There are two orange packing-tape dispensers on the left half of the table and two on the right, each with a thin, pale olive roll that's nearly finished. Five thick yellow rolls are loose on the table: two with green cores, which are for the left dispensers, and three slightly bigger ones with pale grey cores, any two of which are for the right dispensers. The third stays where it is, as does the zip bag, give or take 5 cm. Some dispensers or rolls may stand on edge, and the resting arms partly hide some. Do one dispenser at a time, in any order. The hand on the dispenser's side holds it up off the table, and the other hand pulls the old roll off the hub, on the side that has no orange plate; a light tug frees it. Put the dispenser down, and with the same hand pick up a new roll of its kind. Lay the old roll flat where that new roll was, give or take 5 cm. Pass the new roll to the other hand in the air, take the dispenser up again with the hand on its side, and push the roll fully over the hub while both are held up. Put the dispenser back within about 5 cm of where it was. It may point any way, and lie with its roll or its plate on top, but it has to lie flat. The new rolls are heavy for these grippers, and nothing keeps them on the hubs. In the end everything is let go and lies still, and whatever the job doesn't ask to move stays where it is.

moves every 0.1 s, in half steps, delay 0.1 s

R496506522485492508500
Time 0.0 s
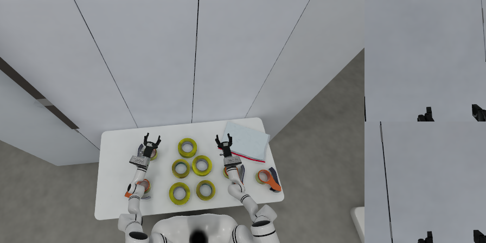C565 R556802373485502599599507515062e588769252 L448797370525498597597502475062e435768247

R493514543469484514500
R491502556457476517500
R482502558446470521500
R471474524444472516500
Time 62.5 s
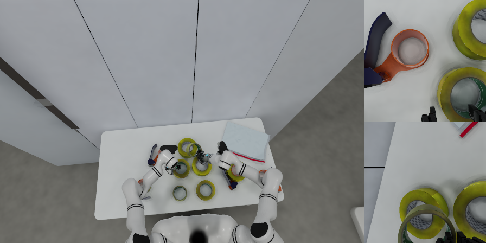C565 R516816342466587534542547423007e591739288 L477829325499599511600500506051e440746278

L497554512
L497548505
L500542504
L502524501
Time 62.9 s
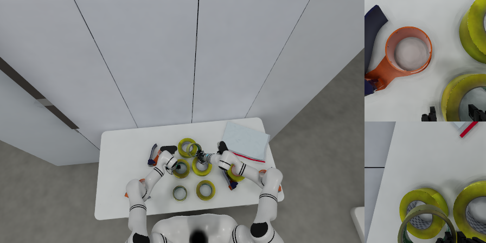C565 R516816342466587534542547423007e591739288 L477840328500599511600500507051e443748277

L500508500
L499500502500500500460
L499500502500500500460
L502500501500500500463
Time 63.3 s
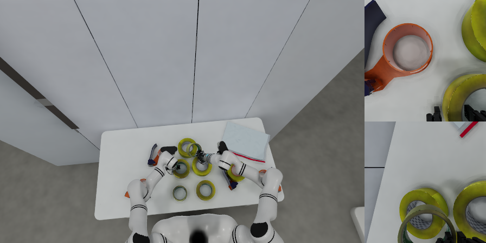C565 R516816342466587534542547423007e591739288 L477842328500599511600500507029e445749277

L500500500500500500480
L500500500500500500480
L500500500500500500480
L499466502
L499434502
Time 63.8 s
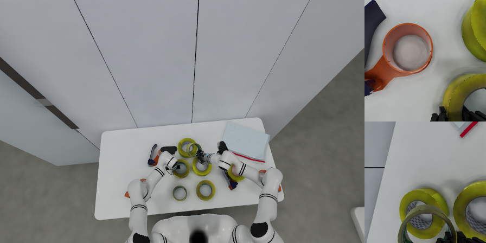C565 R516816342466587534542547423007e591739288 L477841327499599510600500507021e444748277

L474424518505502494490
L446432525510504489490
R478504481496490494494 L398448534512502484490
R454510461493480486494 L377458539514504476490
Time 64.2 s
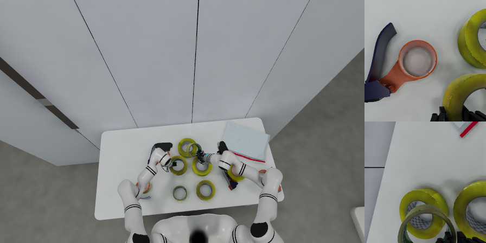C565 R515816341466588533544546423007e589738289 L471827330506599514600493503021e433745276

R432524439489472477494 L361462545514500476490
R425538425484466468494 L362464543514498476490
R435550427481468465494 L391470535509496480490
R453558440484476464494 L416478524507494486490
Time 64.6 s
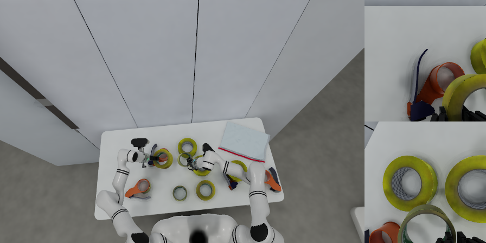C565 R502822328477596518567529431007e571736294 L446819339524594523597476496021e415741268

R477556465490488475494 L463486513504498491490
R491548482494496488494 L484496506
R504544497
R501540498 L502496501
